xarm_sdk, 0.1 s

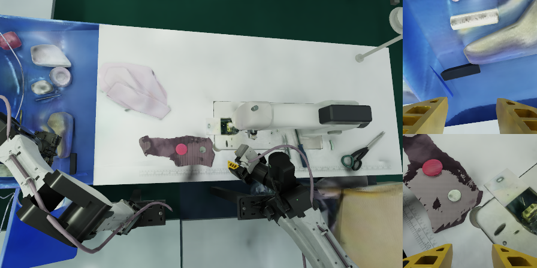R 171 -97 81, 45 55 -70, 77 -63 0, 33. L 202 470 37, -2 -4 -100, 96 -28 -1, 40. Camera 147 197 936, 12 -21 -97, -2 -98 21
right.set_servo_cartesian([170.8, -96.8, 80.5, -179.9, -45.6, 50.7])
right.set_gripper_position(299)
left.set_servo_cartesian([202.2, 469.7, 36.8, -179.4, 2.8, 73.5])
left.set_gripper_position(363)

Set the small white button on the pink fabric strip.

right.set_servo_cartesian([170.7, -96.5, 80.6, -179.9, -45.7, 50.8])
right.set_gripper_position(296)
left.set_servo_cartesian([203.5, 511.2, 17.2, -179.7, 1.3, 79.0])
left.set_gripper_position(357)
